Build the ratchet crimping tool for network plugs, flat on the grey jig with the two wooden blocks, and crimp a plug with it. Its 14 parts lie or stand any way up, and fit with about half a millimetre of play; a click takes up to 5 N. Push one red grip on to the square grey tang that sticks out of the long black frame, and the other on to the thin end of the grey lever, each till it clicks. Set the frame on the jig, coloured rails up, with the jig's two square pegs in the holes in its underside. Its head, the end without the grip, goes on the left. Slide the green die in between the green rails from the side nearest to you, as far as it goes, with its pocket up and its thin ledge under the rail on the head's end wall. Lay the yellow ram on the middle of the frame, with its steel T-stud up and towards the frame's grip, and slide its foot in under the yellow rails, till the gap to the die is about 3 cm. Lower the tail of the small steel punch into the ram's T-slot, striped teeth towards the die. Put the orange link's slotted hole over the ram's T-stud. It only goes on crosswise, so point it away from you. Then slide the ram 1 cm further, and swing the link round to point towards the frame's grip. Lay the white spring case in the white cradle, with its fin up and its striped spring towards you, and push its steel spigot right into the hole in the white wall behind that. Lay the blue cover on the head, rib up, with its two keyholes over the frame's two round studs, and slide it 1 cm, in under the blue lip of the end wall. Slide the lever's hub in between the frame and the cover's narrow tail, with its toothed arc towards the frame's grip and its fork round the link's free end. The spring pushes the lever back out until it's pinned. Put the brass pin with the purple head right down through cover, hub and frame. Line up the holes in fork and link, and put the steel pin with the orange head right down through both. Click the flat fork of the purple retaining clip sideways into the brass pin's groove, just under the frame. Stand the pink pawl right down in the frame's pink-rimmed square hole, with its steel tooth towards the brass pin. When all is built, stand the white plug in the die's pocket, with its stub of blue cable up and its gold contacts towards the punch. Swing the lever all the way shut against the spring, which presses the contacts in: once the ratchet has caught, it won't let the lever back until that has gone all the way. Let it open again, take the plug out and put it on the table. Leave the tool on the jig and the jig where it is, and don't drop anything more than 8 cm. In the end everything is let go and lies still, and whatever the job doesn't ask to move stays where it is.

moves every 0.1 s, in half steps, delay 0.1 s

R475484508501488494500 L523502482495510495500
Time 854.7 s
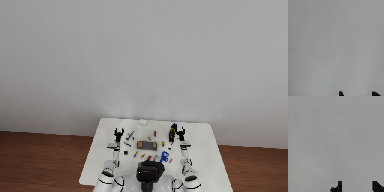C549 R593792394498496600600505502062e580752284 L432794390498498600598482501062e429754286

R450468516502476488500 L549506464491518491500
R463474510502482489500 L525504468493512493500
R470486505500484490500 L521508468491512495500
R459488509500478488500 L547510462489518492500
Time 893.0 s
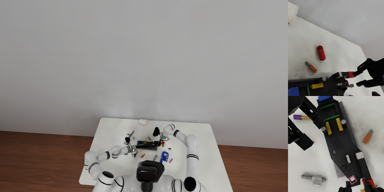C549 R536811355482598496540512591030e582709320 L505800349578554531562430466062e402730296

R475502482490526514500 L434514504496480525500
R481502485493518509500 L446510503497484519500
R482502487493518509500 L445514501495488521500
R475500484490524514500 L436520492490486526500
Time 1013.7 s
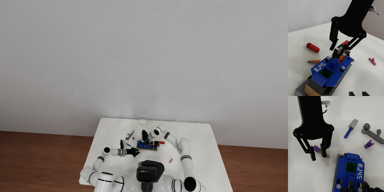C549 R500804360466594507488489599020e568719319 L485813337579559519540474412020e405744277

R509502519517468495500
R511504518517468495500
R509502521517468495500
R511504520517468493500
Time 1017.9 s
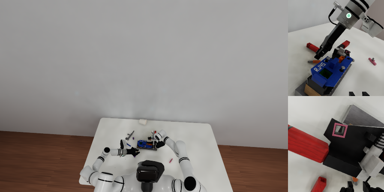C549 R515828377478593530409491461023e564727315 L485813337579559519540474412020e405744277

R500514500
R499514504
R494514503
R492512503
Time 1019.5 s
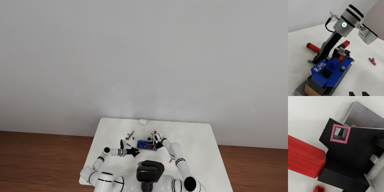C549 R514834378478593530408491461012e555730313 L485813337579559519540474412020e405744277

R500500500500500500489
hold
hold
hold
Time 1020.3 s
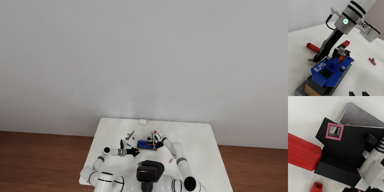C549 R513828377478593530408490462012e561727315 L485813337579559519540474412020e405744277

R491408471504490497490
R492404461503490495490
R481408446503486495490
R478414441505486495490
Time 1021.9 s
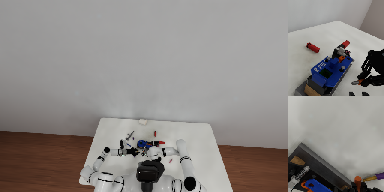C549 R497817335477592531421501438012e567725316 L485813337579559519540474412020e405744277

R485540472
R489534480498498500490
R491528483
R492520487500498500490
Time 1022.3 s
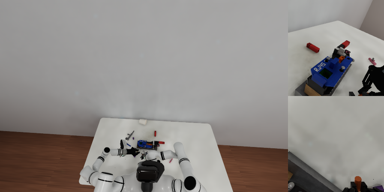C549 R495824331477593530422501437012e564730313 L485813337579559519540474412020e405744277

R494518491
R495516495e502520486
R497516496e504520485
R499516494
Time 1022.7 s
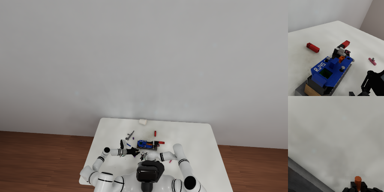C549 R495827331477592530423502437012e564733312 L485813337579559519540474412020e405744277

R497516496
R497514496
R497508496
R497502496
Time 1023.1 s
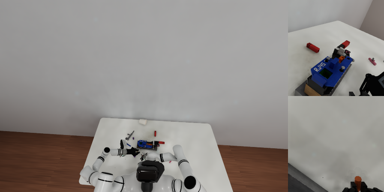C549 R495830330477593530423501437012e564735310 L485813337579559519540474412020e405744277

hold
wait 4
R498506498498498500490
R498512498498496498490
R502512500
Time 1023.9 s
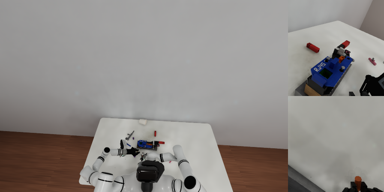C549 R495831330477593529423501436012e563735310 L485813337579559519540474412020e405744277

R500510500498498498490
R500512500
R500510500500498500490e501510492
R498506498e501510492
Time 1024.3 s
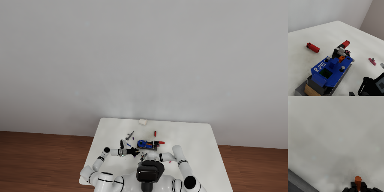C549 R495833330477593528425501434012e563735310 L485813337579559519540474412020e405744277

hold
hold
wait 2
R500500502500500498514
R500500500500500498512
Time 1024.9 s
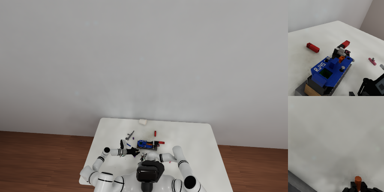C549 R495834330477593528425501434013e563736309 L485813337579559519540474412020e405744277

R500500500500500500510
hold
hold
hold
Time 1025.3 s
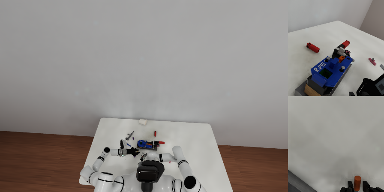C549 R494834330477593528425501434023e563736309 L485813337579559519540474412020e405744277

hold
R500488500
R500478500
R500462502
R503452504
R501468504
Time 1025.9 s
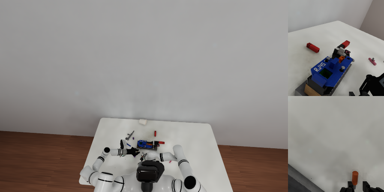C549 R494827329477593527425500434023e564734311 L485813337579559519540474412020e405744277

R503488504
hold
hold
hold
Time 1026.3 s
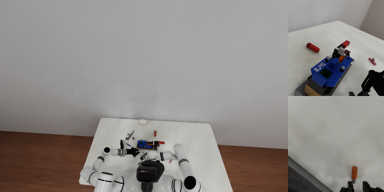C549 R495825330477593528425501434023e564733312 L485813337579559519540474412020e404743277

hold
L474506516497492509500
L450512530495484517500
L433516539495482521506
L431516539495482521506
L445512533497484519505
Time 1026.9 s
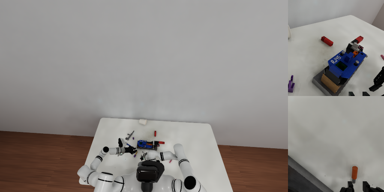C549 R495825330477593528425501434023e564733312 L474815344568569525554475420025e400739278

L446510533499484518505
L439512536499482520505
L445510535499484518500
L447510535499486516500
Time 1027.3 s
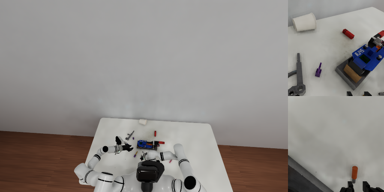C549 R495825330477593528425501434023e564733312 L463818351555577531567481428030e396734280

L441512538499482518500
L445510535499484518500
L454506530501488516500
L460504529502488512500
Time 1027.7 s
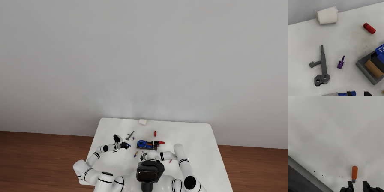C549 R495825330477593528425501434023e564733312 L453820357542584535577487437030e394730283

L465506524502490512500
L471504519500492510500
L484500513501496506500
L486500512501496504500
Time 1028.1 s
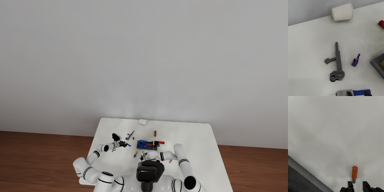C549 R495825330477593528425501434023e564733312 L448821361535586538581492442030e394727286

L485504508501496504500
L483502511501496506500
L485504506501496506500
L489502510
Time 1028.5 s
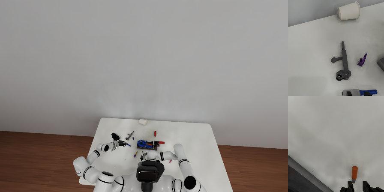C549 R495825330477593528425501434023e564733312 L444822362530587539584495445030e394726287

L489502508501498504500
L491502507e500490510
L496500503
L497498505
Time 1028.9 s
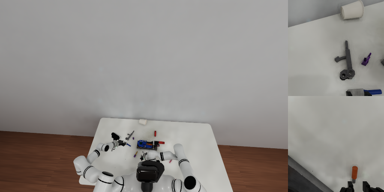C549 R495825330477593528425501434023e564733312 L443822363529587539584496446030e394726288

hold
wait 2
L514506524500498500500
L530512550
L532506537
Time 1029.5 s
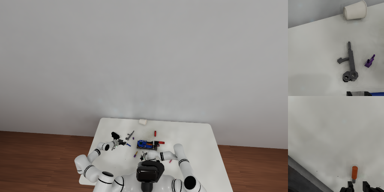C549 R495825330477593528425501434023e564733312 L444824368528587540585497447030e396727291

L536508537
L531514544
L537508543
L533510531
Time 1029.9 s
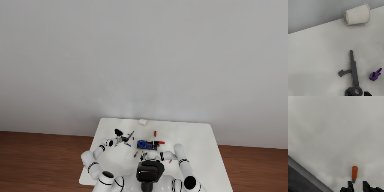C549 R495825330477593528425501434023e564733312 L450826376528587540585497447030e403730298

L524514526
L524512523
L516506514
L511510508
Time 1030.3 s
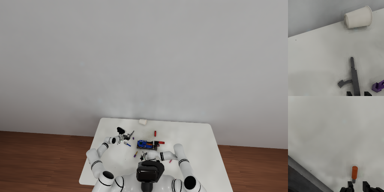C549 R495825330477593528425501434023e564733312 L454828380528587540585497447030e409732302

L507514507
L511514504
L511512504
L507512505
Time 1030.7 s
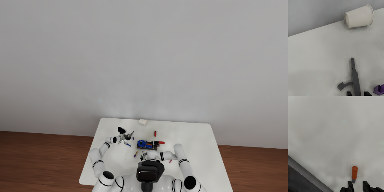C549 R495825330477593528425501434023e564733312 L454831382528587540585497447030e412734303

L507512505
L507506503
L506502501
L504502501
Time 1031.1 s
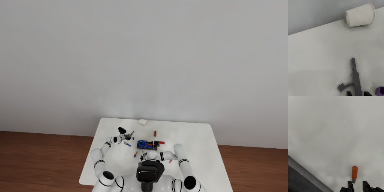C549 R495825330477593528425501434023e564733312 L455832383528587540585497447030e414735304

L502502500500498500489
L504500499500498500489
L502500500500502500491
hold
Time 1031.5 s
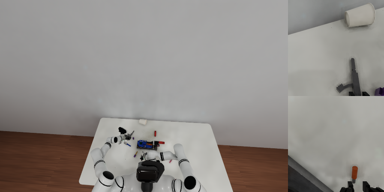C549 R495825330477593528425501434023e564733312 L455832383528587540584497447019e414736304

L502500500498498498481
L504500499500500500481
L500500500500502502487
L500500500500500500487
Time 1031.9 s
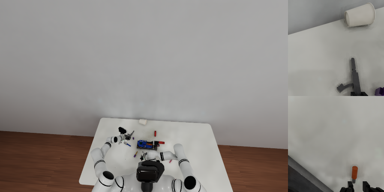C549 R495825330477593528425501434023e564733312 L456832382528587539585497447014e414736304

L498500500500500500487
hold
hold
hold
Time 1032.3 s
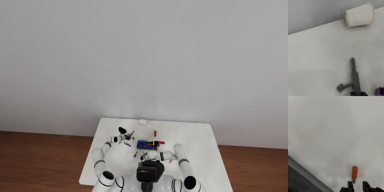C549 R495825330476593528424500435023e567733311 L455832382528587539585497447014e414736304

hold
R507492503497512509500
R515484506494524515500
R524480510493530519500
R526478510493532519500
R528480510493532519500
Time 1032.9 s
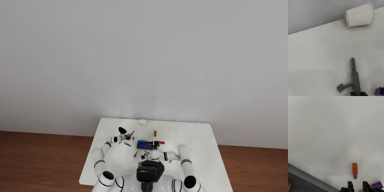C549 R498821331471591529414488451023e574734309 L455832382528587539585497447014e414736304

R528480508493532519500
R528480508491532520500
R525480506489530522500
R526480508489530522500 L500486500
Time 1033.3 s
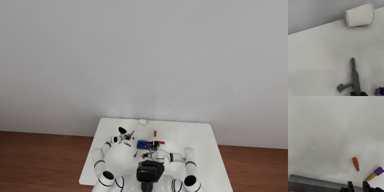C549 R502816333464588530408472472023e584736304 L455832382528587539585497447014e413735304

R528480508489532520500 L500474500
R527478506489530520500 L507454495502506502490
R525478506487530522500 L512442488504512501490
R525482506487528522500 L523438478510524500490
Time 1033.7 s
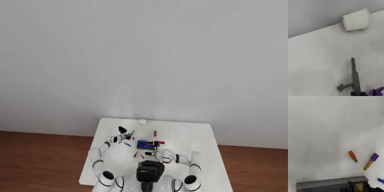C549 R506811335457585532410457495023e593737298 L458824381531587539583496444014e409731303

R525484504487526520500 L526446470512528500490
R518490501492518511500 L520468475506520501490
R517488503492518513505e519506469 L523466476508520501490
R517482505489524518505 L536458470512528500490
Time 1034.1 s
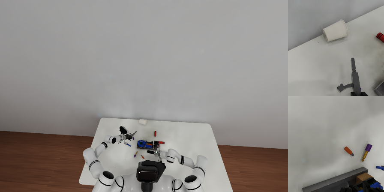C549 R510808336452581533416446511024e600738292 L464815376537584539572500431014e403727301

R517488503490518514500 L527468478508520499490
R516488501488516514500 L525470476510520498490
R519482505487522518500 L535460468514528498490
R517488503490518514500 L530470475508518499490
